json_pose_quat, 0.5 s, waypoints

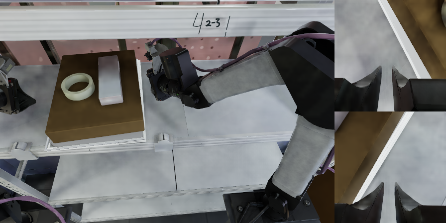R 380 -26 76, 74 46 -49, 52 -85 0, 16. L 358 372 74, 80 -35 -50, -38 -92 3, 16. Camera -95 -16 568, 61 -7 -79, -8 -100 3
{"right": {"position": [0.380, -0.026, 0.076], "rotation": [0.139, -0.831, -0.235, -0.484], "gripper": 0.016}, "left": {"position": [0.358, 0.372, 0.074], "rotation": [0.112, 0.850, -0.161, 0.489], "gripper": 0.016}}

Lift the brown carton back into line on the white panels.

{"right": {"position": [0.311, -0.068, 0.103], "rotation": [0.138, -0.831, -0.232, -0.487], "gripper": 0.087}, "left": {"position": [0.285, 0.406, 0.099], "rotation": [0.118, 0.842, -0.177, 0.495], "gripper": 0.087}}
